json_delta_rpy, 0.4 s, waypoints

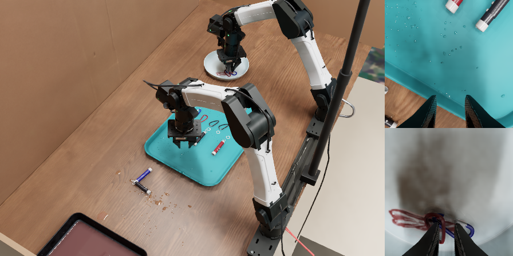R 409 -327 24, -1 0 -100, -71 -70 1, 16. L 351 138 82, 3 0 -100, -86 -50 -2, 27. Camera -74 849 1120, 32 -57 -76, -87 -49 0

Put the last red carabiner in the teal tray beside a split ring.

{"right": {"position": {"x": -0.1, "y": 0.1, "z": -0.2}, "rotation": {"roll": 0.1, "pitch": 0.0, "yaw": 0.0}}, "left": {"position": {"x": 83.7, "y": 126.3, "z": 3.3}, "rotation": {"roll": -0.7, "pitch": 0.1, "yaw": 29.5}}}
